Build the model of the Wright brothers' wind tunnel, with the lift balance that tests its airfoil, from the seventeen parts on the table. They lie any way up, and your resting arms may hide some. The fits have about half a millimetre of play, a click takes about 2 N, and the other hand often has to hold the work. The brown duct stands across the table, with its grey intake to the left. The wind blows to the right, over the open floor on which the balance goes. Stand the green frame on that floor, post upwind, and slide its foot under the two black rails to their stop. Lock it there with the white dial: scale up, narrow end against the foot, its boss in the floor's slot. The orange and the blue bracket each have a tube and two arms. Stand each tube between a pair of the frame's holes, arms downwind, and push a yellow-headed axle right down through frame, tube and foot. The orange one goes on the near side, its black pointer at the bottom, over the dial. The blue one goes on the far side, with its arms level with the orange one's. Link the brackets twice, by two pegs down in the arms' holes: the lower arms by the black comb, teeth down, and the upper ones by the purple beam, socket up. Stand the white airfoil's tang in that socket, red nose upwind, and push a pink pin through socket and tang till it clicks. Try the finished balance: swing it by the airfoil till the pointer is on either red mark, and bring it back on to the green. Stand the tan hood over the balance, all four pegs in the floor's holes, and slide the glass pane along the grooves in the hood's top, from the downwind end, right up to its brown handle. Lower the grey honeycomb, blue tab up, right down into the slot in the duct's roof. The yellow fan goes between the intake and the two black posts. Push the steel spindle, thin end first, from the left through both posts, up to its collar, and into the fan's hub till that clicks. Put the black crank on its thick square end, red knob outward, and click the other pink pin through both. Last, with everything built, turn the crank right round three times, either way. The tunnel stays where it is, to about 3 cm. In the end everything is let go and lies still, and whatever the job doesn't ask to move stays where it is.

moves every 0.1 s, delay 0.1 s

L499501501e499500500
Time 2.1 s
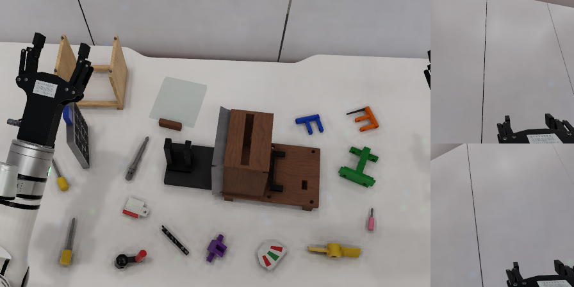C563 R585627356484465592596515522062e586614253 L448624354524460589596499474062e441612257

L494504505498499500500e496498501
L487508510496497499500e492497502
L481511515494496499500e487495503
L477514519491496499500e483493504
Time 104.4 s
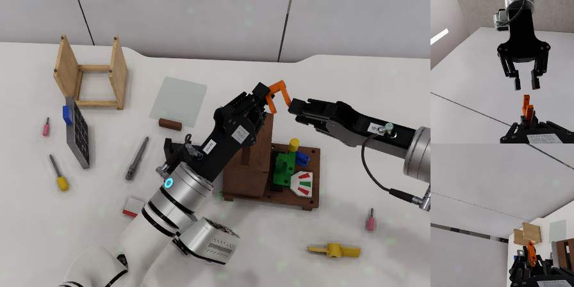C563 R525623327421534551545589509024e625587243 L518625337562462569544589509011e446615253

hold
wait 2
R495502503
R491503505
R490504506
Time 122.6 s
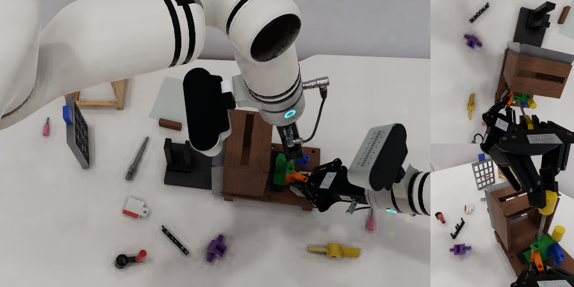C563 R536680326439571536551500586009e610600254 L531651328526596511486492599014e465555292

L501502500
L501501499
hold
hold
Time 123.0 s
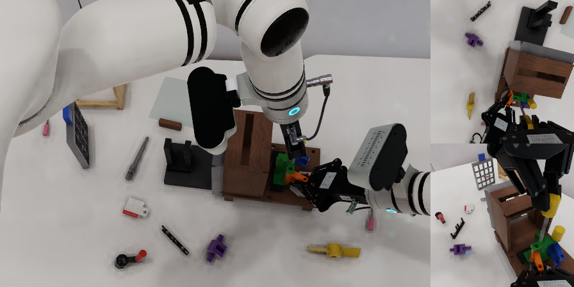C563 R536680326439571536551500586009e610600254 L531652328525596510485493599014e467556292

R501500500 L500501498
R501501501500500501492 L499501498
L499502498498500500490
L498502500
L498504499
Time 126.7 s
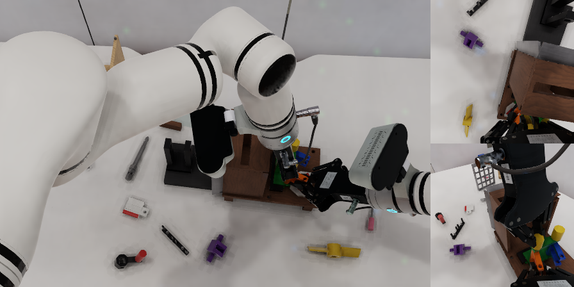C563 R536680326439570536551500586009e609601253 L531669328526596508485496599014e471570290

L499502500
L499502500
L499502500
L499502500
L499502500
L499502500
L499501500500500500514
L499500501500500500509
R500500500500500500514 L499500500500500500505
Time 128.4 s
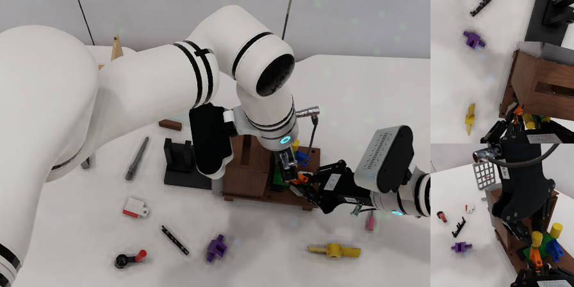C563 R540678324439570536551500586016e614597251 L530665326526596507485496599022e467566291

R537476477492513493500 L482454497501514502500
R539468478494512490500 L472455495500516502500
R541464481494512489500 L463461490500516502500
R533467484496509490500 L460477490500513502500
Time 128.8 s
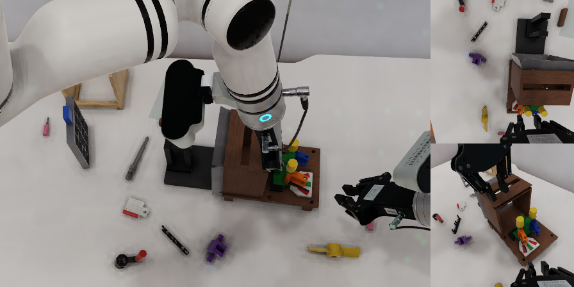C563 R555667315455581538569506572016e625583246 L520648321524597501510496599022e456556293

R527472488497508492500 L462490491500510501500
R522475488497508493500 L464496489499510501500
R513485493498505495500 L478497495500505500500
R509489494499503496500 L480505495500505500500
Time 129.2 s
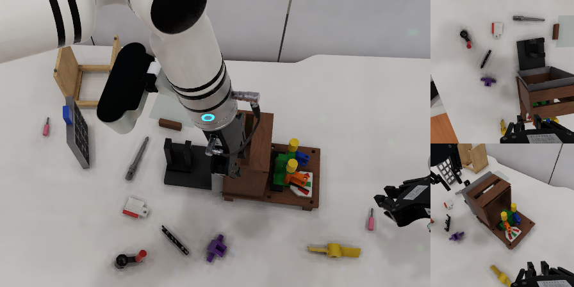C563 R564657311467586539577501563016e630572244 L507646317523597498523497597022e444553292

R510487494498505497500 L474511490500510500500
R511484494499505497500 L467514489499510501500
R507490496499503498500 L479509494499505500500
R502497498 L483514494499505500500
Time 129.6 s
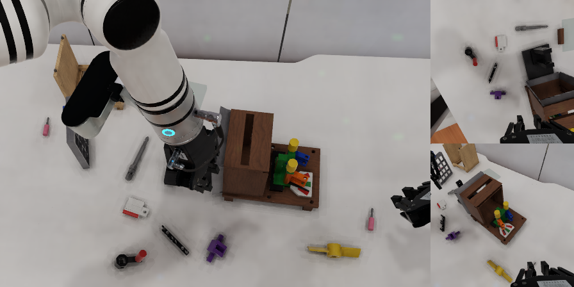C563 R567652309473588539582500558016e631569243 L497650313522597494535498593022e436555290

L481521491500510500500
L475526489499510500500
L485515493499506500500
L488518494499505500500
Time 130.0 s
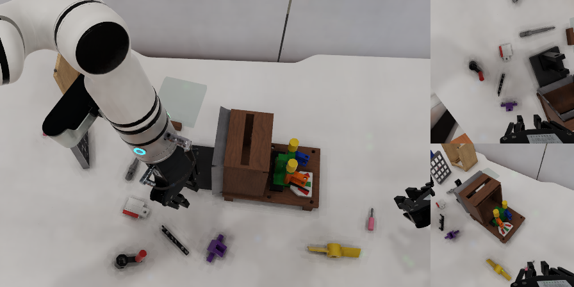C563 R568652309473588539582500558016e631568243 L489658309521597490547498588022e432559288

L488526493499510499500
L484533490498510500500
L492520493499505500500
L495519495499505500500
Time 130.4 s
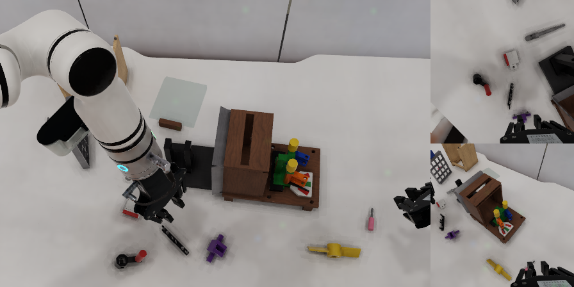C563 R567652309473588539582500558016e631568243 L484668306520597487558499582022e430565287

L496523496500508499500
L495524494499507499500
L497518495499505499500
L498513497499503500500
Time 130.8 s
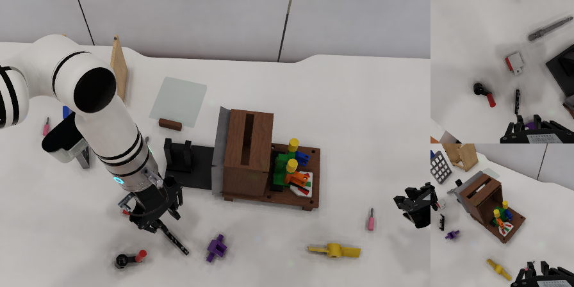C563 R567652309473588539582500558016e631568243 L482676305520597485566498575022e431570286

L500511497
L500510497499502500500
L500509498
L501508498
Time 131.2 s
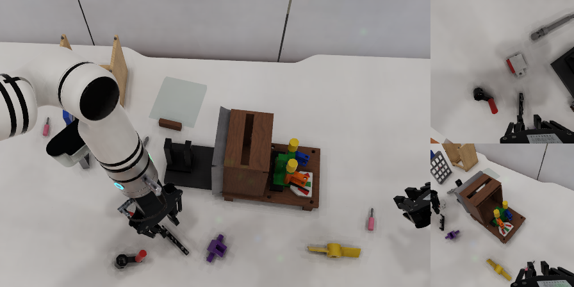C563 R567652309473588539582500558016e631568243 L482680305519597484568499573022e432573286

L501508497500502500500
L501508498
L501507499
L501505499
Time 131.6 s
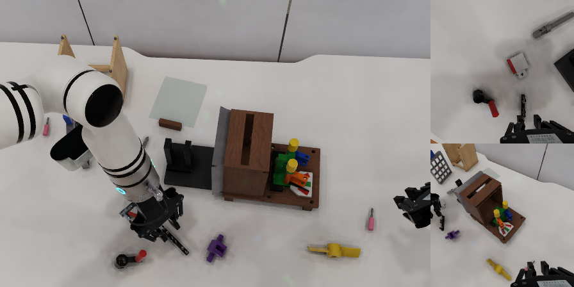C563 R567652309473588539582500558016e631568243 L482683304519597483569499572022e433575286

L501502499
hold
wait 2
L502506499
L505511498499501500500
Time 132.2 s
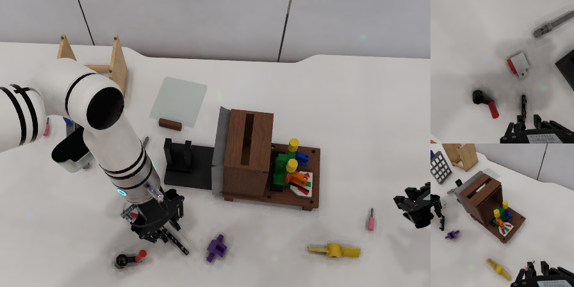C563 R567652309473588539582500558016e631568243 L483684304519597483569499572022e434576286

L505513496
L504512495
L502509497
L501507498
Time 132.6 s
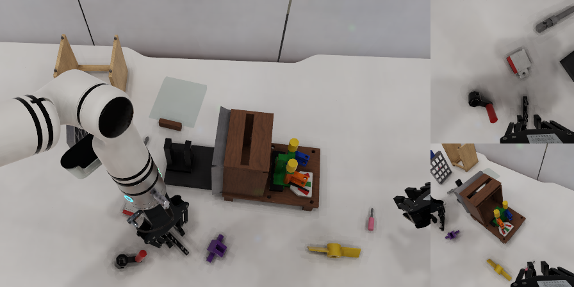C563 R567652309473588539582500558016e631568243 L484689302519597482570499572022e436580285

L502507498
L502507498
L502507498
L501505499
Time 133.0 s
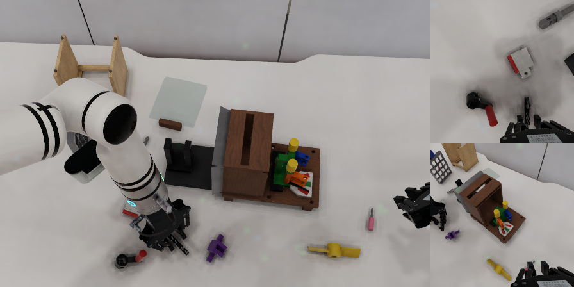C563 R567652309473588539582500558016e631568243 L485691302519597482570499572022e437581285

L500503499
L500501500
L500501500500500500489
L500501500500500500489
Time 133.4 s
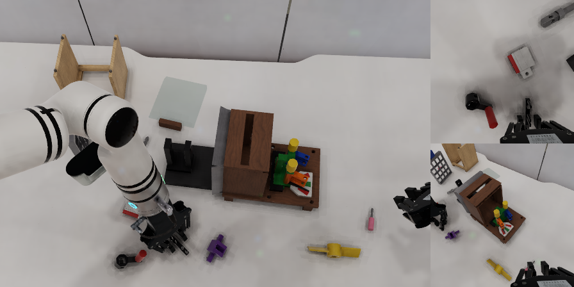C563 R567652309473588539582500558016e631568243 L485692302519597482570499572018e438582285

L500500500500500500482
L500500501500500500487
hold
hold
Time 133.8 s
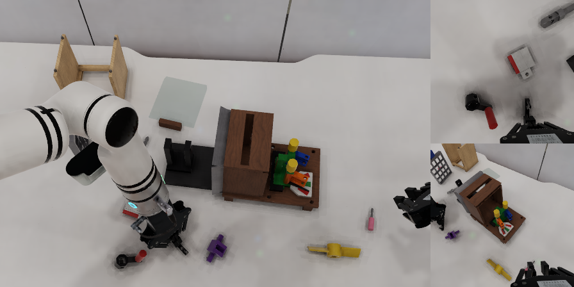C563 R567652309473588539582500558016e631568242 L485692302519597482570499572002e437581285

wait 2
R494496496501503507506 L501488500500501498499
R488492493501506514506 L502477501500503496499
R489492489500508516500 L502473502501505490499
R489492489500508516500 L504474501501508486499
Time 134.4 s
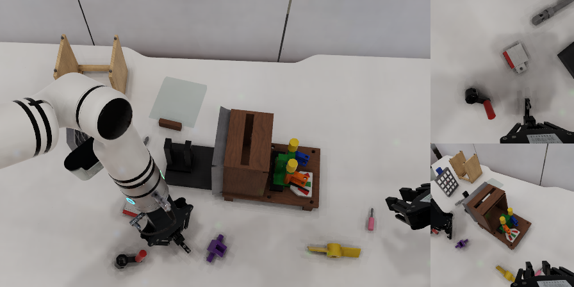C563 R563649307461582542584513552022e632569235 L487684302526595482574492567002e433579284

R489492488500508517500 L503476500501507485498
R489492489499508517500 L506476499501507484498
R489492489498507517500 L506477497502507484498
R488491490498507517500 L507477497502507485498
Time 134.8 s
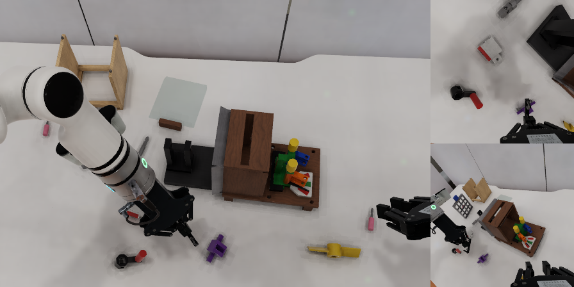C563 R557645302446571545582534546022e633571224 L491674302546587481578471556002e424579280

R489491490497508518500 L508477497502507485498
R488492490497507518500 L509477498503506484498
R487493490495507519500 L509477497504506484498
R486492490495505519500 L510477496504505484498
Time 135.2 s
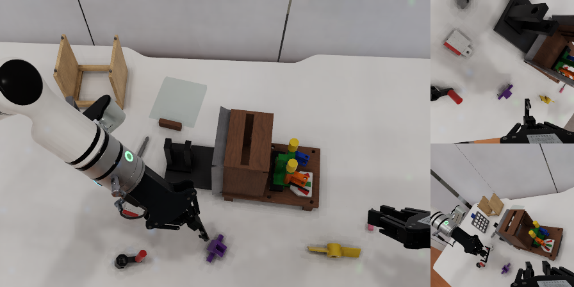C563 R551640298433558547574556537022e630577213 L496663301563575480575449543002e420582275

R486491491495505519500 L511477497504505484498
R486491491495505519500 L511478496504505484498
R485491491495503518500 L514477496505505483498
R485491492495503518500 L514478496506504483498
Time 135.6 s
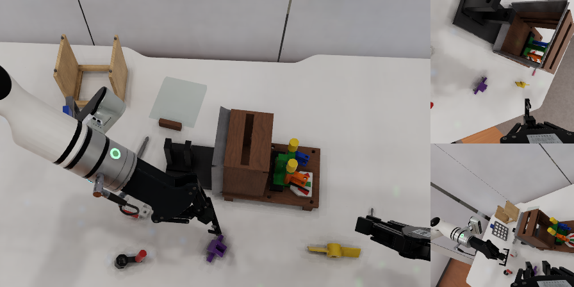C563 R545636294422542547558576529022e624587206 L501653301577560480563429531002e418586271

R485491493495502518500 L514478496506504483498
R484492492495502518500 L513478496506504484498
R483491493495501518500 L514477496506503484498
R483491493494500519500 L514476496507502483498
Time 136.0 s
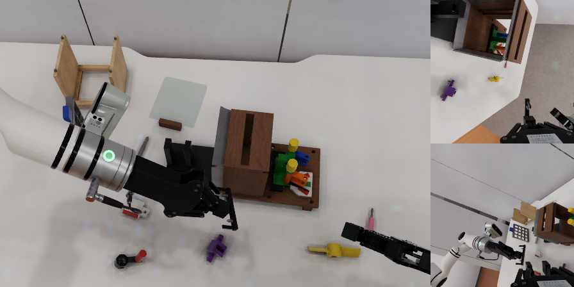C563 R538632290414524546537590522022e618594203 L507643300589542481545413518002e419591268

R483492495494499518500 L514477496507502483498
R482492495494498517500 L514477496507502483498
R489495498497499510500 L509486497504501490498
R490496499497499509500 L508488497503500492498
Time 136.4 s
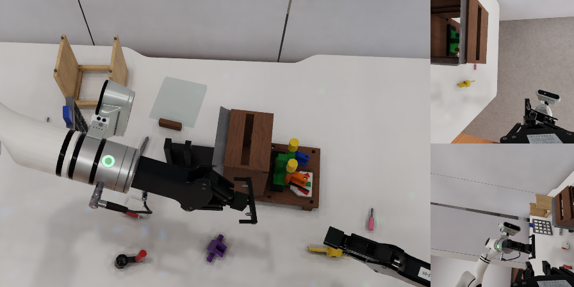C563 R532628288410509543517597515022e613601205 L512635299595525483527404507002e421596266

R488496499496498511500 L508486499505500490498
R488497499496498510500 L508486497505500490498
R493498500498499506500 L505492498502500494498
R494499500499500504500 L504492498502500495498
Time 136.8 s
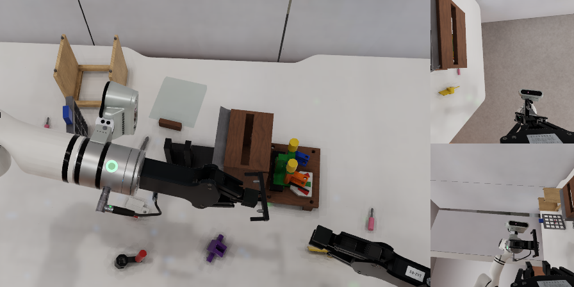C563 R528627288409499541504599510022e610604207 L515631299598515484516401500002e423599264

R493500501499500503500 L505491500503500495498
R493500501498499502500 L504492499503500495498
R494500501499499502500 L503493499502499495498
R495500501499499502500 L503493499502499495498
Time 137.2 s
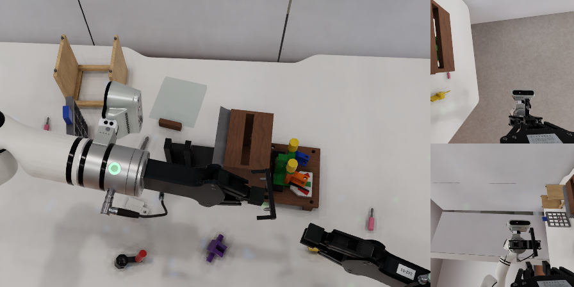C563 R526626289409497540500600509022e609606208 L517628299598510485509401495002e425600264

R494501501 L503493499502500495498
R495500501499500502500 L503493500502500496498
R497501500 L503496500
R499502500 L501498500
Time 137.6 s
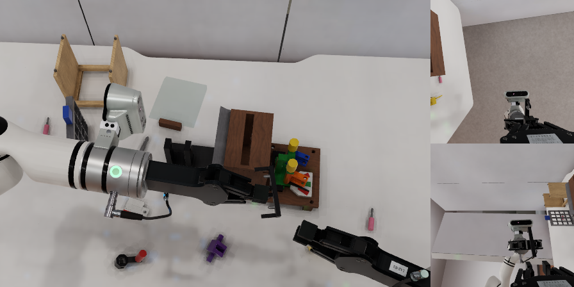C563 R524626289409495540498600508022e608607209 L518626299599505486504400493002e426601263

L500499500
hold
hold
R494501502500500501500
R489502505501500502500
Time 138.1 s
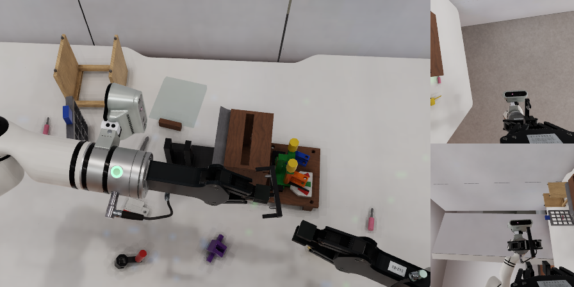C563 R523626289409494540497600508022e607607209 L518626299599505486504400492002e426601263

R492501504
R493500503
R493500504
R493499503
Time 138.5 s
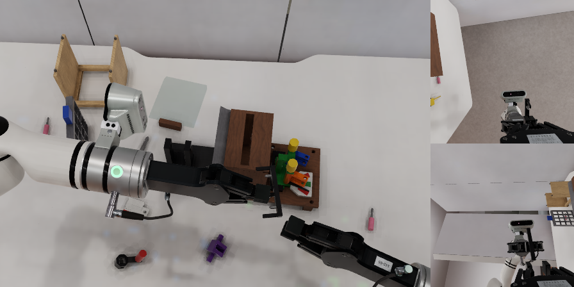C563 R520626291409493540496600508022e606609211 L518625299599505486504400492002e426601263

R494499502
R493500502
R493500503
R495500502
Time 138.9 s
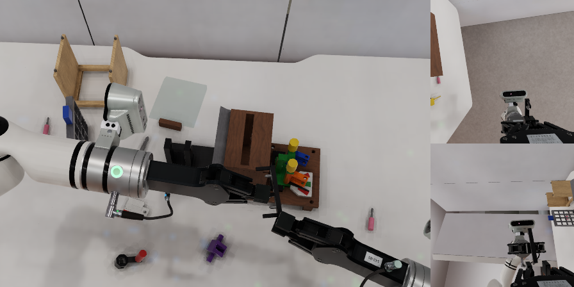C563 R518626292409493540496600508022e605610211 L518625299599505486504400492002e426601263

R497499500
R498500500500500500493
R499500500500500500493
R500501500500500500480
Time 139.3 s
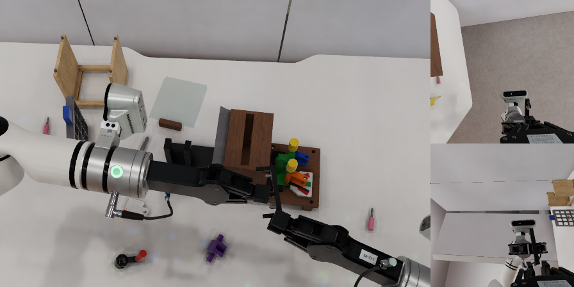C563 R517626292409492540495600509016e604610212 L518625299599505486504400492002e426601263

R501502500500500499483
R501501500500500499494
R501501500500500500495
R501502500500500500495
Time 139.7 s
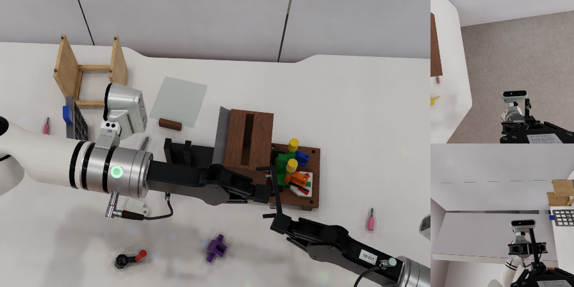C563 R517626292409492540496600509005e604610212 L518625299599505485504400492002e426601263

hold
hold
hold
L500499501500500499514
L500499501500500499510
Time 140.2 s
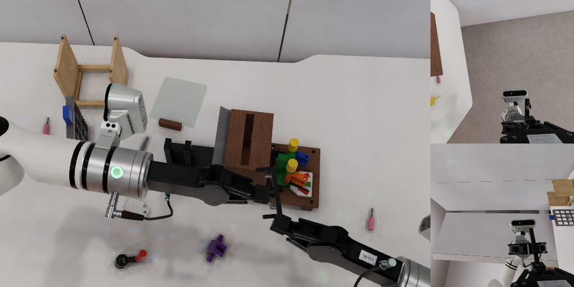C563 R517626292409492540495600509005e604610212 L517625299599505486504400492005e426601263

L501500500500500500506
L502500498
hold
hold
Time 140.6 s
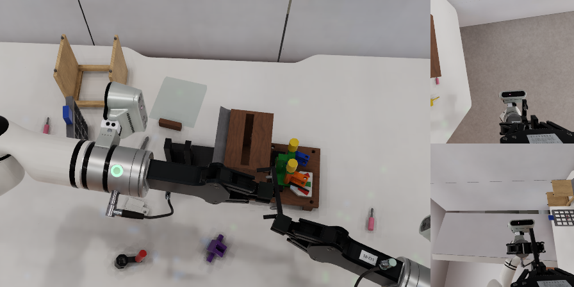C563 R517626292409493540496600508006e605610210 L518625299599504486503400492012e425601263

R504507493500503493495 L487501502
R507515485500507486495 L475499504
R512523485499508483495 L470500508505497505500
R516527492499508483495 L470504508510496509500
